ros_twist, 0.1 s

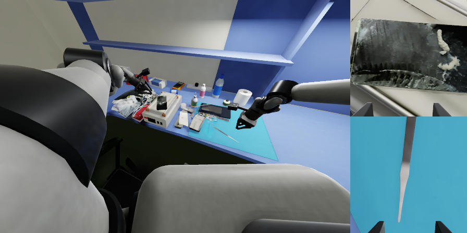R 404 -292 113, 11 13 -99, 77 -64 0, 29. L 639 222 196, 11 -69 -71, -99 -16 0, 34. Base. Camera 63 61 537, 70 0 -71, -1 -100 -1

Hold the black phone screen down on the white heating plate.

right_twist: {linear: {x: -0.013, y: -0.005, z: 0.020}, angular: {x: 0.06, y: -0.09, z: 0.01}}
right_gripper: {position: 0.029}
left_twist: {linear: {x: 0.000, y: 0.000, z: 0.000}, angular: {x: 0.00, y: 0.00, z: 0.00}}
left_gripper: {position: 0.036}
cmd_vel: {linear: {x: 0.000, y: 0.000}, angular: {z: 0.00}}
